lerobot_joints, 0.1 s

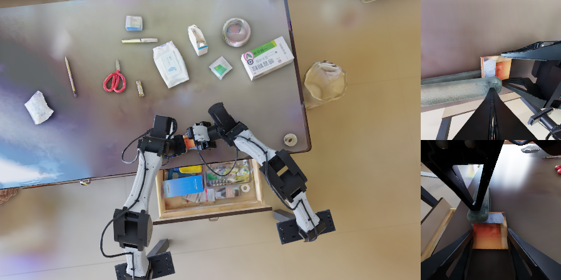R joints 25 136 88 -5 -52 -45, 421 32 22, 0 87 -49, 100 -1 -2, 57. L joints -24 128 104 -59 17 -26, 401 75 54, -1 -32 -95, 1 -95 32, 0. Camera 248 -3 1233, 13 -3 -99, -25 -97 0
{"right_j1.pos": 25.0, "right_j2.pos": 136.4, "right_j3.pos": 88.4, "right_j4.pos": -5.2, "right_j5.pos": -52.3, "right_j6.pos": -45.3, "right_grip.pos": 58, "left_j1.pos": -24.0, "left_j2.pos": 128.2, "left_j3.pos": 104.4, "left_j4.pos": -58.8, "left_j5.pos": 17.5, "left_j6.pos": -25.6, "left_grip.pos": 0}

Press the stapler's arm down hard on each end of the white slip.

{"right_j1.pos": 25.0, "right_j2.pos": 136.4, "right_j3.pos": 88.3, "right_j4.pos": -5.2, "right_j5.pos": -52.3, "right_j6.pos": -45.3, "right_grip.pos": 54, "left_j1.pos": -24.4, "left_j2.pos": 131.6, "left_j3.pos": 102.9, "left_j4.pos": -58.1, "left_j5.pos": 16.1, "left_j6.pos": -25.2, "left_grip.pos": 0}
